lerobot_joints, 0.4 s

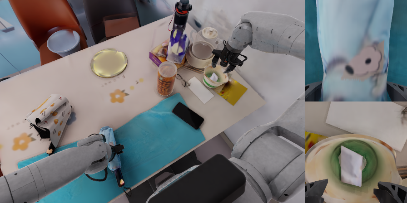R joints -121 24 91 -82 13 -32 58, 362 -523 149, 0 0 -100, 90 44 0, 55. L joints 153 43 -121 -131 -150 9 48, 268 170 47, 10 -1 -100, -13 -99 0, 62. Camera 114 33 786, 36 -21 -91, -49 -87 0
{"right_j1.pos": -120.6, "right_j2.pos": 24.1, "right_j3.pos": 91.4, "right_j4.pos": -82.1, "right_j5.pos": 12.6, "right_j6.pos": -31.5, "right_j7.pos": 58.2, "right_grip.pos": 69, "left_j1.pos": 153.5, "left_j2.pos": 43.4, "left_j3.pos": -121.0, "left_j4.pos": -130.9, "left_j5.pos": -150.4, "left_j6.pos": 8.7, "left_j7.pos": 48.2, "left_grip.pos": 79}

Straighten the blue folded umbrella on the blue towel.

{"right_j1.pos": -120.6, "right_j2.pos": 24.1, "right_j3.pos": 91.4, "right_j4.pos": -82.1, "right_j5.pos": 12.6, "right_j6.pos": -31.5, "right_j7.pos": 58.2, "right_grip.pos": 68, "left_j1.pos": 157.7, "left_j2.pos": 45.6, "left_j3.pos": -122.4, "left_j4.pos": -128.4, "left_j5.pos": -151.6, "left_j6.pos": 5.4, "left_j7.pos": 47.9, "left_grip.pos": 100}
